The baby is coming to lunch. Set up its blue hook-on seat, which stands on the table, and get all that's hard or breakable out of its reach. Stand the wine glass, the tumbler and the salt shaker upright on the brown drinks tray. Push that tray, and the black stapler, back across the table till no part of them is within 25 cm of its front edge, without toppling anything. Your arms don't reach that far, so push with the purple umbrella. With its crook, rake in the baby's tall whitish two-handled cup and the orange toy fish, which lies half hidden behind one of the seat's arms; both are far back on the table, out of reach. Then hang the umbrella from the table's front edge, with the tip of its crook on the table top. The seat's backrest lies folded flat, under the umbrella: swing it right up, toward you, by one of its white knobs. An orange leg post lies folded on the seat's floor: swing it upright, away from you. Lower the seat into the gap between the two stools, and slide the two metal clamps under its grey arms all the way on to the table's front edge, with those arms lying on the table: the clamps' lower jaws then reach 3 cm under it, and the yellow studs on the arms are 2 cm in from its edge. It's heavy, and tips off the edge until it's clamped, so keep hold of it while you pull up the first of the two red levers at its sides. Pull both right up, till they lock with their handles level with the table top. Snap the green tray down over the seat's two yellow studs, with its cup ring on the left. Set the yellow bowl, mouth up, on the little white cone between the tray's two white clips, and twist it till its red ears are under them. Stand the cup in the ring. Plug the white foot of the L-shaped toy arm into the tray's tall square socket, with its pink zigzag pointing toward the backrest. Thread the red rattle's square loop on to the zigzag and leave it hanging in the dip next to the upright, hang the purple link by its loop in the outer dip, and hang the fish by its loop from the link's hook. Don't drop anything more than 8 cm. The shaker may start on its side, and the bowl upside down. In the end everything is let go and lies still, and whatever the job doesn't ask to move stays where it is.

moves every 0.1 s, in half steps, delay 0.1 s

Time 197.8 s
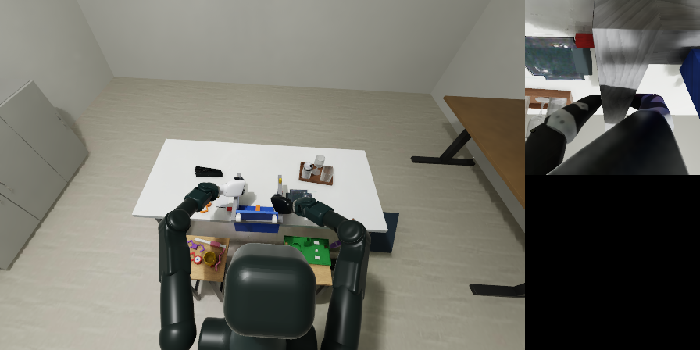C552 R525754399500578562400500500020e578688330 L468755424507576565600494496035e423696341

L496444474
L497454448504500500500
L502474446
L500486440498506500500
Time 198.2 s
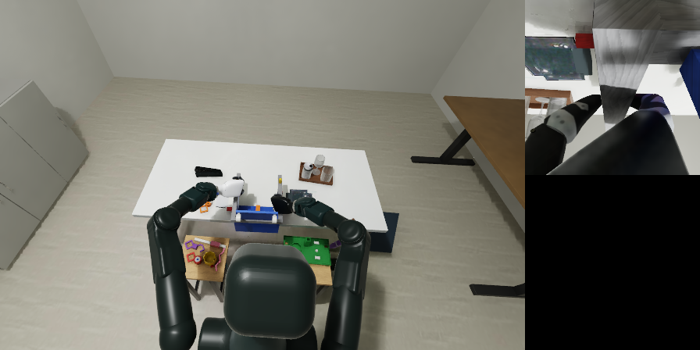C552 R525754399500578562400500500020e578688330 L467748418506576565600495497035e417688338

L498492438
L500492438
L499494458
L498508472
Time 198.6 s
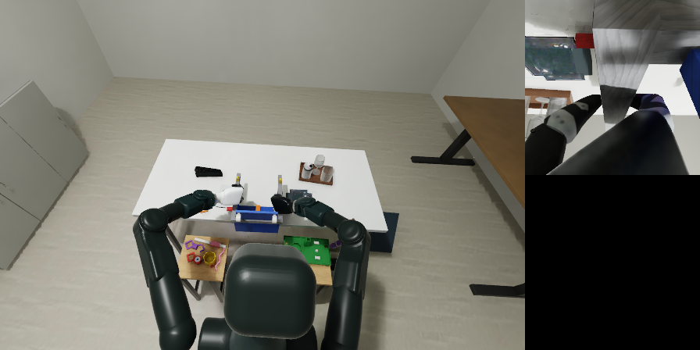C552 R525754399500578562400500500020e578688330 L468747407507577564600495495035e409683334

L499518482
L499524484498502500500
L497520488
L498518496
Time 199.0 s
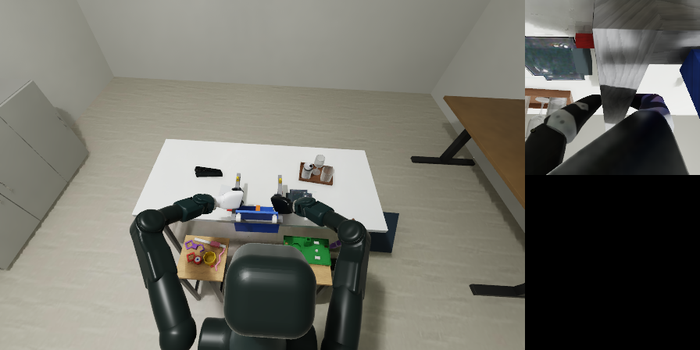C552 R525754399500578562400500500020e578688330 L468749404508576564600495494035e407684333

L502514500
L504516502
L504518502
L504518504
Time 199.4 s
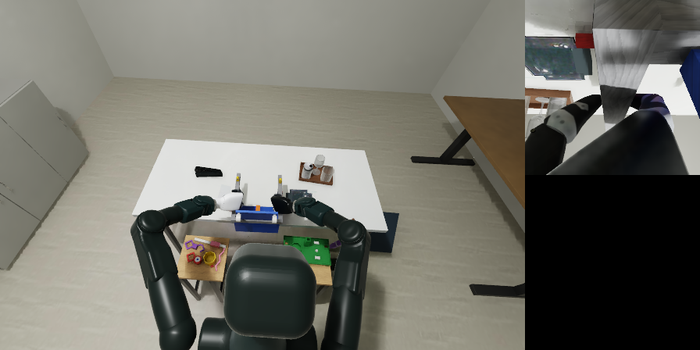C552 R525754399500578562400500500020e578688330 L468752403508577564600494494035e407685333

L502516504
L502510502502502500463
L500504500502502500463
L500502500500502500487
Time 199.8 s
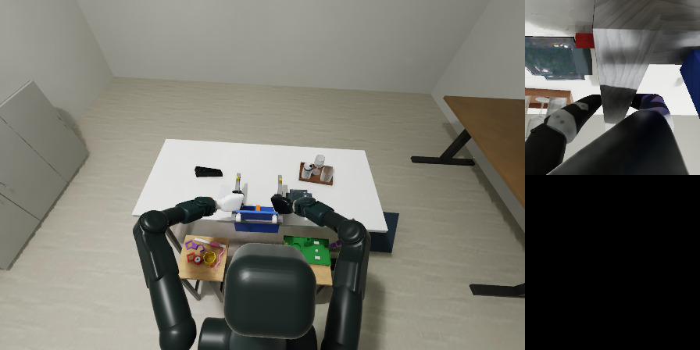C552 R525754399500578562400500500020e578688330 L468754404508576564600495494020e408687334

L502502500500502500486
L500502500500500500486
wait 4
R502480498 L500480498
R504460496500500498490 L500460496
R505456480 L501458478
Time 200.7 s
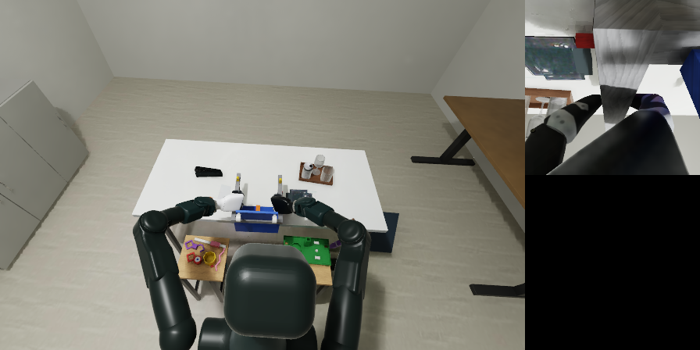C552 R525754399500579562400500500020e578687330 L469754403508577563600494493020e408686334

R504454466 L500454464
R505462448504502504490 L501462448506500500490
R506470439504504504490 L504464442508500497490
R507476459504504504490 L504472464506500498490
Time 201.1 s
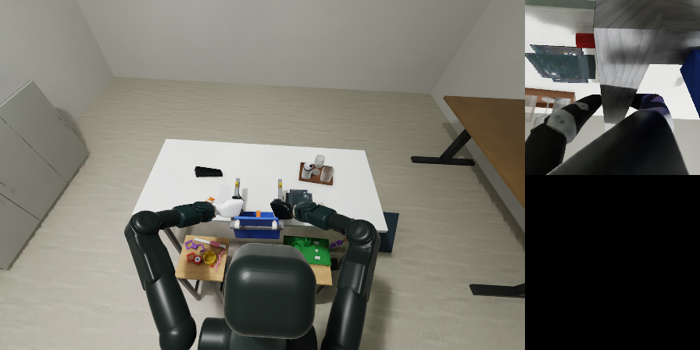C552 R525751388502579561400503499020e583682327 L469753393507579561600497493020e404682331

R507478459504502504490 L504474462506500498490e468498478
R507476449506502504490 L503472452508500497490e462502474
R506480464 L502478462504500496490
R507482459 L501482460
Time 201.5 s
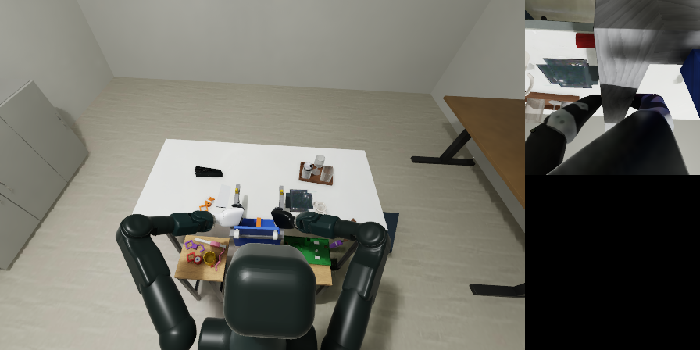C552 R526750377502579561400503500020e589679324 L469752382507578562600497492020e398682327

R507480449504504504490 L501478450504498496490
R508482463502504504490 L500480462
R505484460 L501482460e473510480
R507482449504504504490 L503478452506498498490e470514478
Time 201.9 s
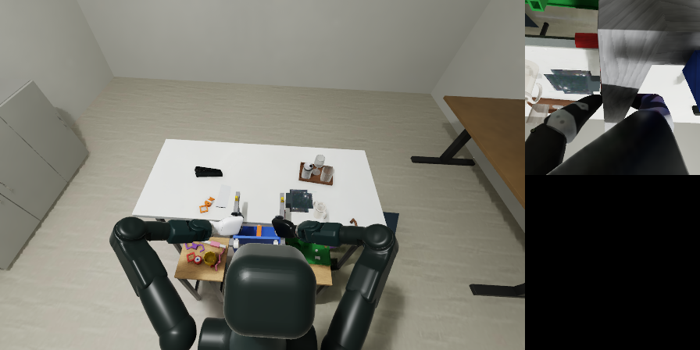C552 R526750367502579561400503499021e593678321 L470752372508579561600497491020e395682324

R507486461 L500482462
R507490459 L501486458
R507490449504504504490 L501484452506498498490
R507492459 L500486462
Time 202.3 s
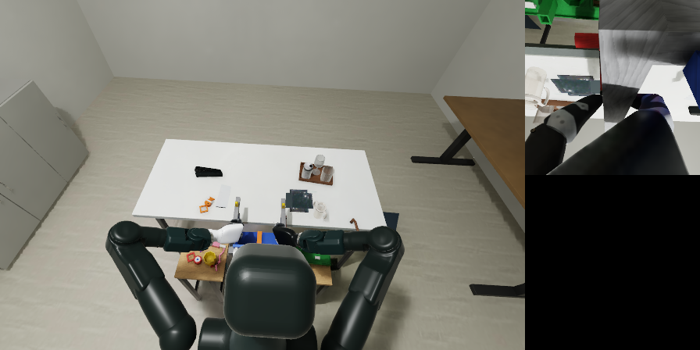C552 R527749357502578562400502500021e596677319 L470751363508578562600497491020e391685322

R504516470 L502510470e485532491
R502536476 L503528478504500496490e488552497
R501558482 L501550484
R501570492 L498562496498496498490
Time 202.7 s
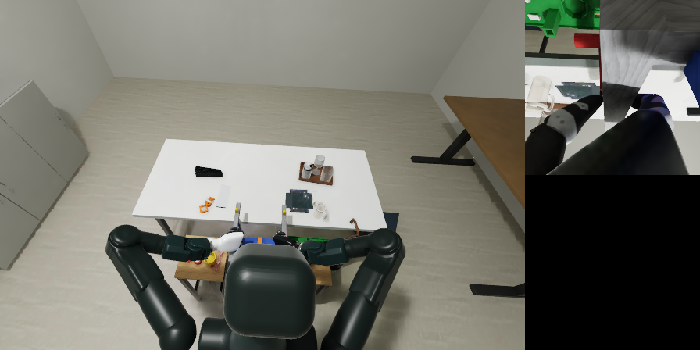C552 R527754350501578563400502500021e598681319 L471756356509577563599496490020e390691321

R502572504e501574510 L498564504
R502570504e502574506 L498562506e496572494
R502548502 L498538504e491556489
R500540500 L500532502
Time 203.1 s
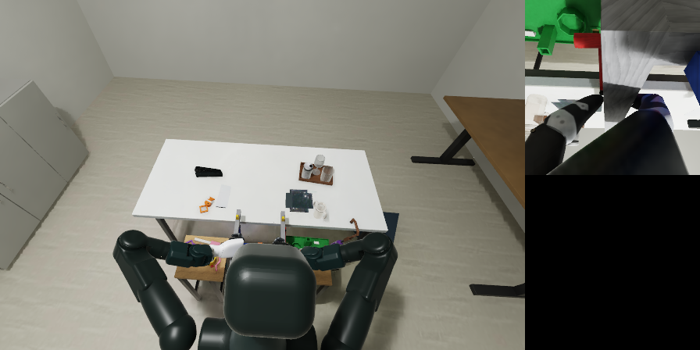C552 R527766350501578562400501499021e598692321 L471768355509578562599496490020e390702322

R501534508 L500528506
R501532508 L501526508
R498524506 L500518506
R498518506 L500512506e493530486
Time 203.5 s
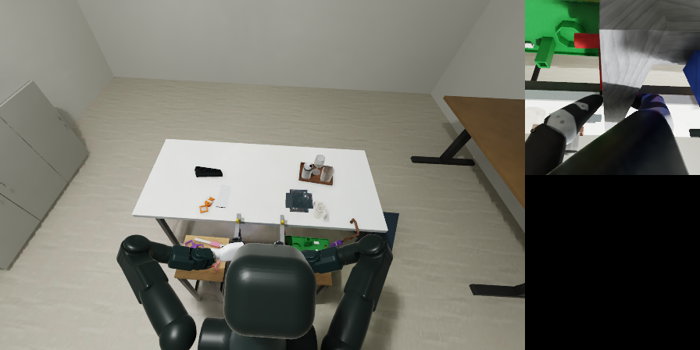C552 R527774349501579562400502500021e597699321 L471776355509578562600496491020e390710321

R499514508 L501508508e491530487
R499512508e506524496 L501508508
R499510508e506524494 L501506508
R501510508 L501502510
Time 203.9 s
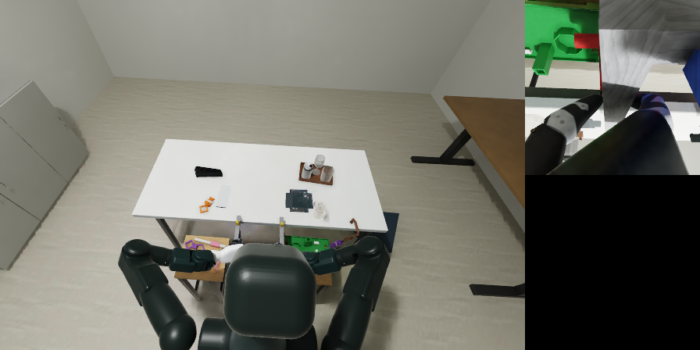C552 R527778349501579562400502500021e597702321 L471780354508578562600496491020e389715319

R499508508 L503502510
R499504510 L503500510
R499500510 L503494510e495510492
R499494510 L501490510e493506492
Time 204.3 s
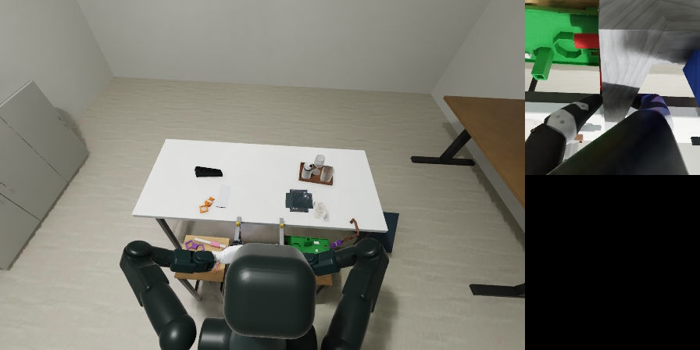C552 R527780349502579561400502500021e597705321 L471782354508579561600497491020e390717319

R499492510 L501486510
R499490510 L501484510
R499490510 L501484512
R499490510 L501484512
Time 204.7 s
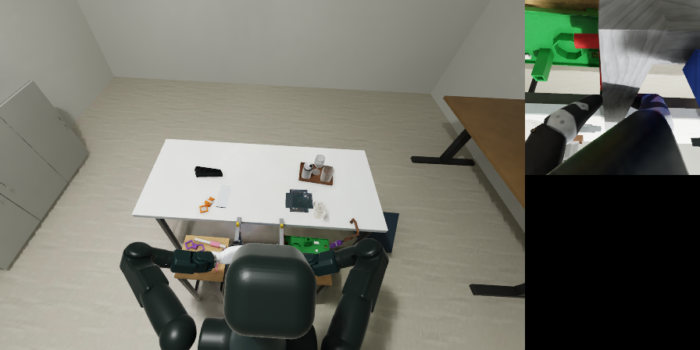C552 R527781349502579561400502500021e597706321 L471783354508579561600497491020e390718318

R499490510 L501486510
R499492508 L501488510
R500494506 L501490508
R500498502 L502494504
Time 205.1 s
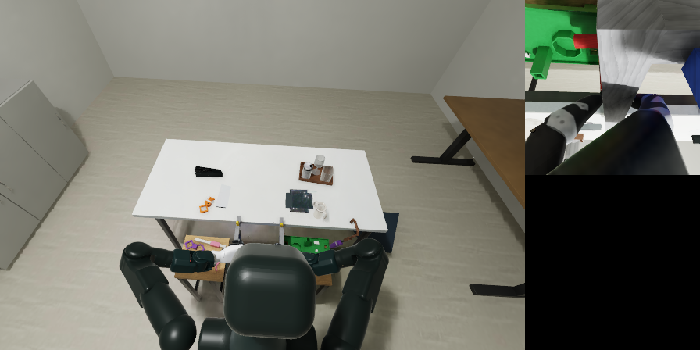C552 R527780350501578562400501501021e597706321 L471782355508578562600496492020e389717318

hold
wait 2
R502516504500500504490 L502510504500502502490
R502532506498502506490 L502524506500504506490
R505538512 L505526512498504506490
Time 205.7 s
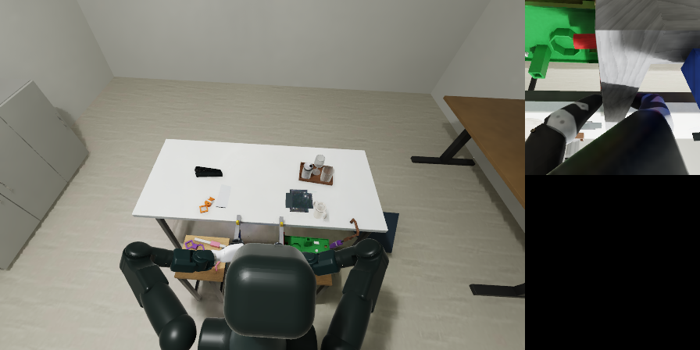C552 R527780351500578563400499501021e597706321 L471782357508577563600497492020e390718319

R503538512496500504490 L505524516498502506490
R503526520e502526494 L504516524
R504518524e500518496 L504510528
R504510524 L504506528
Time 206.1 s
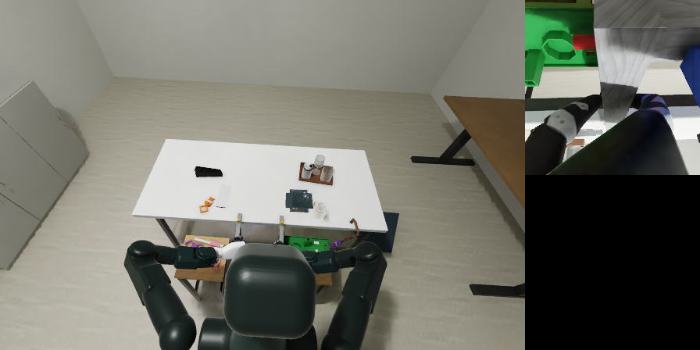C552 R527785356498578563400496502021e597711320 L471785361506577563600499491020e392719321

R502508524 L504504526
R501506514 L503504514
R501504512 L501502514
R501504512 L503504514
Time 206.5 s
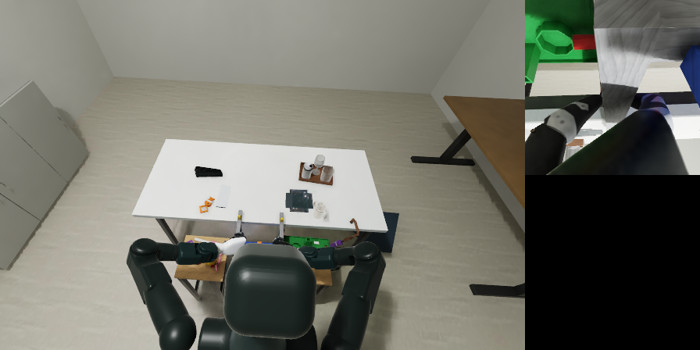C552 R528785360498578563400496502021e596711320 L471785366506577563600500491020e394718322

R501504514 L501502516
R501504514 L501502514
R501506512 L501504512
R501506512 L503504512
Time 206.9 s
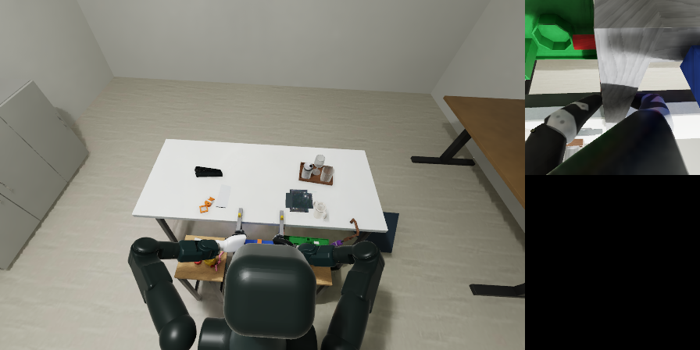C552 R528785363498578563400496502021e596711321 L471785369506577563600499491020e395718323

R501506508 L503504510
R500504506 L503500508
R500502504 L502500504
R500502504 L502498504
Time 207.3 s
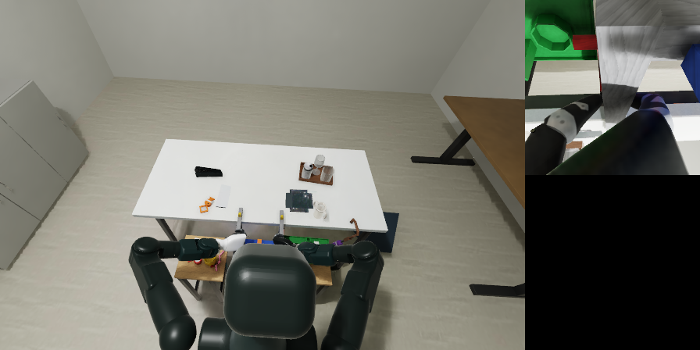C552 R528786364498579562400495502020e595711321 L471786370506578562600499491020e395718324

R500502506 L500498506
R500502504 L500500504
R502502504 L502500504
R502502506 L500498504
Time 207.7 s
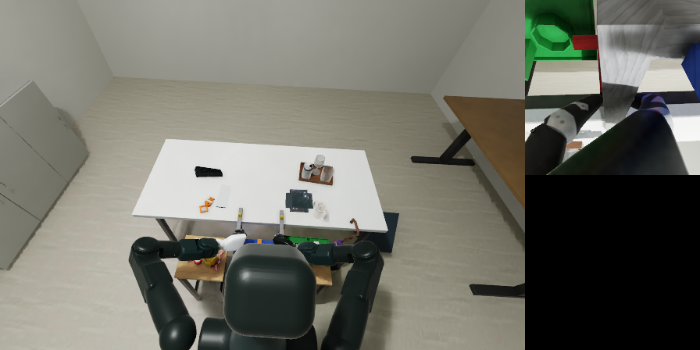C552 R528786364498579561400496502020e595711321 L471786370506578562600500491020e395718324

R502502504 L500500504
R502502506 L500500504
R502502506 L500500504
R502502506 L500500504
R504502506 L500498504
R504500506 L500498504
R507496508 L500502500
R509492509 L496504496
R505488510 L498504496500500500532
R503484510 L498504498500500500532
